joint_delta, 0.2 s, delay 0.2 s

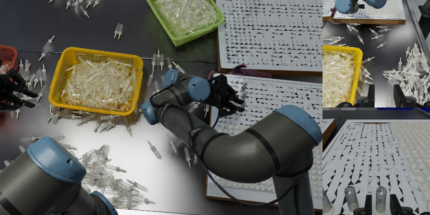R joints -53 -126 -92 -99 47 148, 573 -258 70, -3 -88 -48, -100 3 0, 27. L joints -38 -95 -90 -123 63 150, 420 422 319, 0 -72 -69, -100 0 1, 29. Camera -24 -5 1273, 43 3 -90, 8 -100 0

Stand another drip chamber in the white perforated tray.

R513508521473514502501 L500500500500500500501
